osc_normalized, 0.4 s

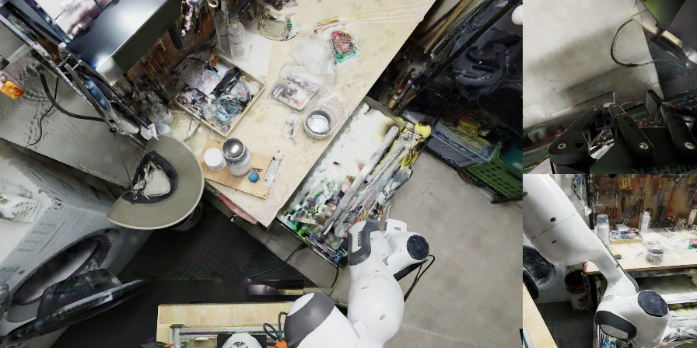R 356 -501 -163, 0 0 -100, -50 87 0, 40. Camera 369 -73 1013, 23 0 -97, -1 -100 0

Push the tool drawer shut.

[0.030, 0.041, 0.001, 0.000, 0.000, 0.000, 0.09]
